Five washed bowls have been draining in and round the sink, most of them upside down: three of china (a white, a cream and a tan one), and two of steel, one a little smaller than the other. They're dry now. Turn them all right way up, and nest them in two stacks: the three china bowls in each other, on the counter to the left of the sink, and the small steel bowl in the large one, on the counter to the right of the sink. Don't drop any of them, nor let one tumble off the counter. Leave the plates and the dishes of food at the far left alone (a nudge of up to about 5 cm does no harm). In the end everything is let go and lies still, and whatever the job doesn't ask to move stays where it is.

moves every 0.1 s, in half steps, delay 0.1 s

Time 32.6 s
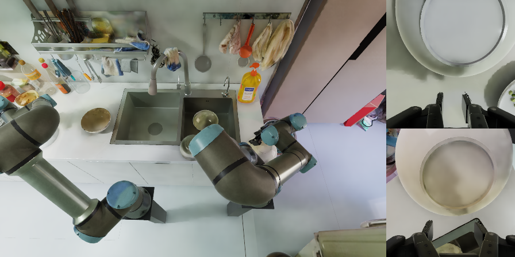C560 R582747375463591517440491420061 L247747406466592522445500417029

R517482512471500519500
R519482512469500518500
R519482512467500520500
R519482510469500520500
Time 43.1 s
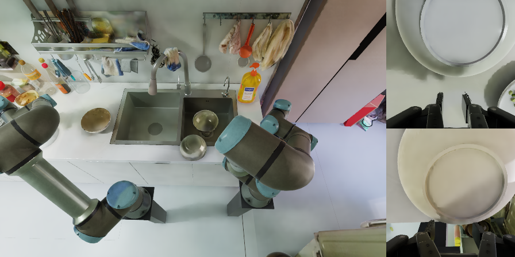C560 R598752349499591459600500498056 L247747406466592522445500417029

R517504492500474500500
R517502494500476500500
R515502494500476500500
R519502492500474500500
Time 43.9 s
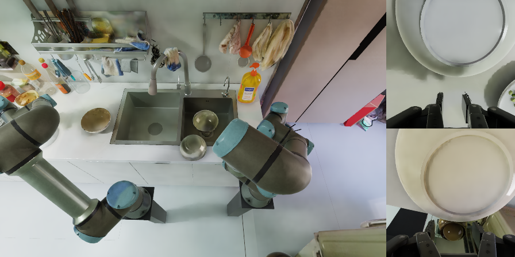C560 R603753346510591460597500525056 L247747406466592522445500417029

R513500496500484500500
R510500497500486500500
R510500497500486500504
R508502497500488500500
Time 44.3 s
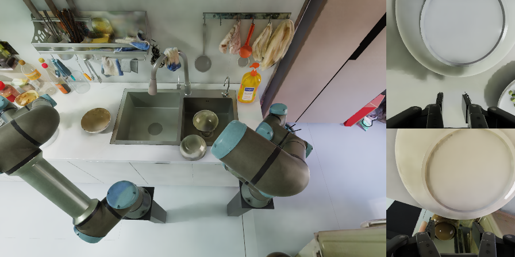C560 R605753345514591462594500535056 L247747406466592522445500417029

R508502497500488500500
R506502497502490500500
R506500497502490500500
R506500497500492500500
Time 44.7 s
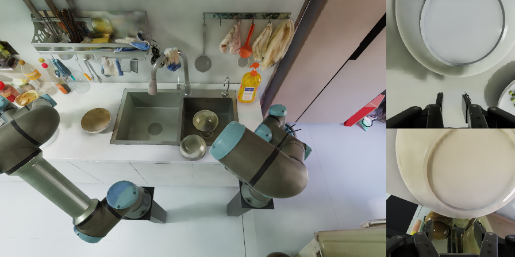C560 R606753345517591463591500542060 L247747406466592522445500417029

R506500499500492500500
R506500499500494500500
R504500499500492500500
R506500499500494500500
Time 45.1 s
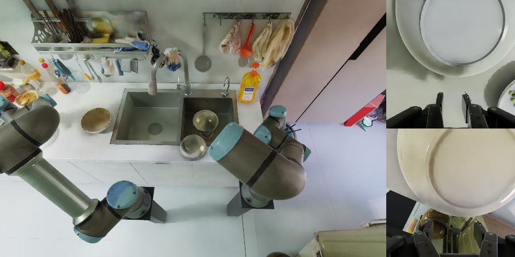C560 R607753344518591464589500546060 L247747406466592522445500417029

R506502497500492500500
R506502499500492500500
R504502499500492500500
R504500499500492498500
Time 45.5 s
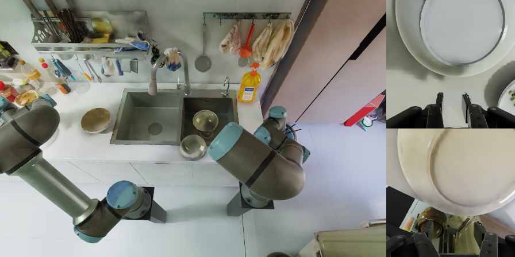C560 R608753344520591465587500550060 L247747406466592522445500417029

R504500497500492500500
R504500499
hold
hold
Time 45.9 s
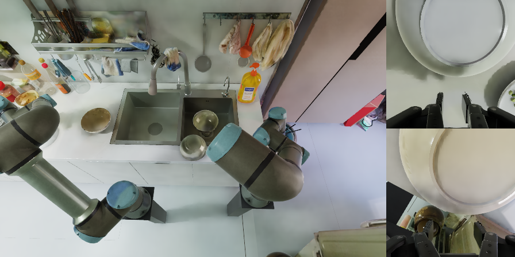C560 R609753344521591465585500553060 L247747406466592522445500417029

hold
R498490504
R495480507
R495470511
R494470513
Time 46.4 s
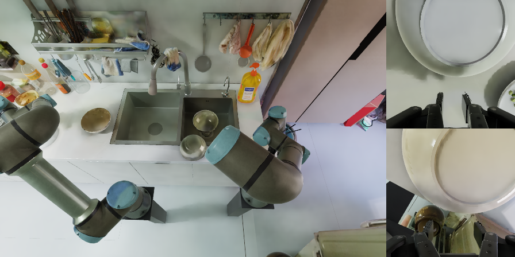C560 R608751344521591465585501553060 L247747406466592522445500417029

R494470513
R494472513
R498472512499504506500
R501472510498506512500
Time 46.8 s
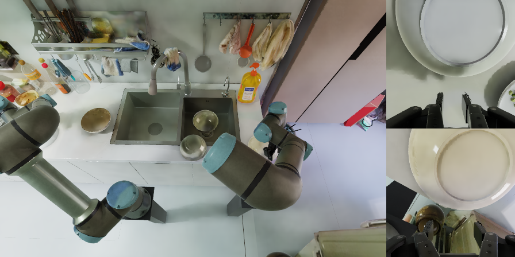C560 R607746347520591465585501553060 L247747406466592522445500417029

R509474507495512524500
R515478506492514531500
R522480505489516539500
R522482505491516541500
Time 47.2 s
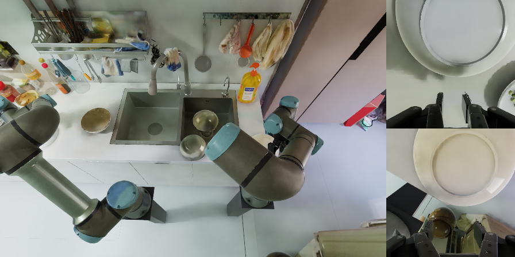C560 R609742348504592461587516546060 L247747406466592522445500417029

R522482503491518541500
R522484503491518541500
R522482503489518541500
R522482505489518541500
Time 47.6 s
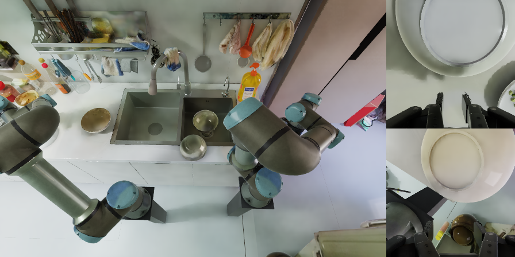C560 R613739348477587456584540535060 L247747406466592522445500417029

R522482505489518541500
R522482505491518541500
R524482503491518541500
R524482503491518541500
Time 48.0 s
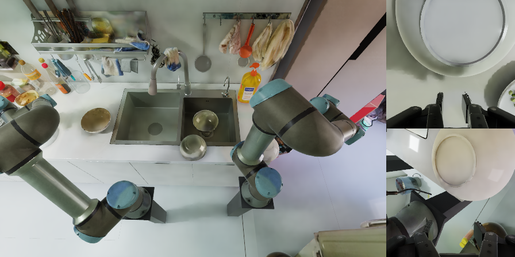C560 R616736349451574455574563523060 L247747406466592522445500417029

R524482503491518541500
R522482505491518541500
R520484505491516535500
R516486504492512529500
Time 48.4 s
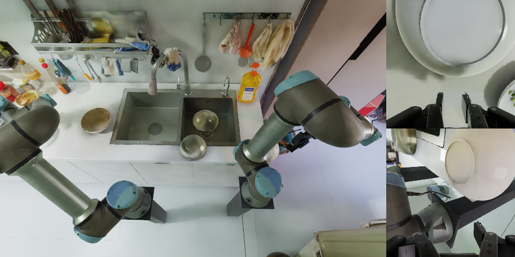C560 R621732350427554458555583510060 L247747406466592522445500417029

R510492501496506516500
R504498501499502506500
hold
hold
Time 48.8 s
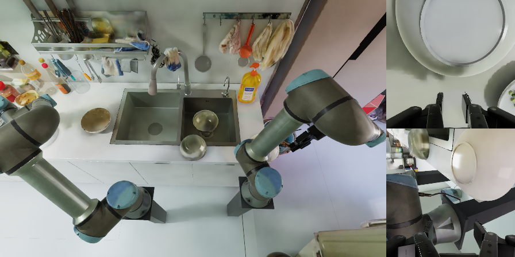C560 R622731350422548459550586507060 L247747406466592522445500417029

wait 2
R501500504499500504500
R504506513498502514500
R509514527496502528500
R513524542495502542500
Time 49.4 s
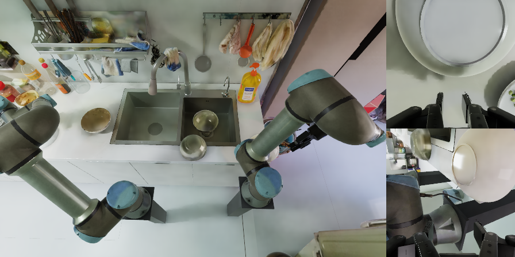C560 R622732352419542460544590506060 L247747406466592522445500417029

R513534554493504552500
R514546562491506557500
R514556566490508561500
R513566568488508561500
